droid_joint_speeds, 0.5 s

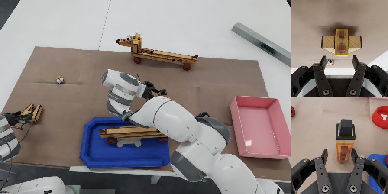R joints 55 46 -12 -68 -30 82 129, 537 -60 87, 14 -76 -63, -98 -19 1, 59. L joints 14 -22 19 -162 -80 158 -67, 383 640 80, 70 -5 -72, 6 100 -1, 64. Camera 0 -1 975, 51 1 -86, 6 -100 2

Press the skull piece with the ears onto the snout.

[-0.01, -0.01, -0.01, -0.07, 0.00, 0.06, 0.02, 0.32, -0.03, 0.08, 0.01, 0.04, -0.14, 0.00, 0.12, 0.27]
